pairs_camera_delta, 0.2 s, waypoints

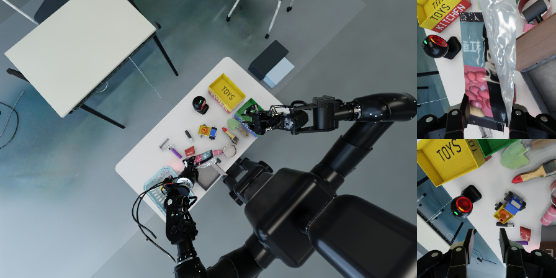R 184 -107 740, -47 -16 87, 23 93 30, 36. L -70 114 748, 18 -47 86, 29 87 41, 40. Camera 1047, 0 -10 -100

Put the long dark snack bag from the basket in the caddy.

R: position x=+19 y=-10 z=+18 rotation rx=-2.9 ry=+1.0 rz=+5.7 grip=-6 | L: position x=-3 y=+12 z=+3 rotation rx=-1.5 ry=-0.5 rz=+4.9 grip=-3
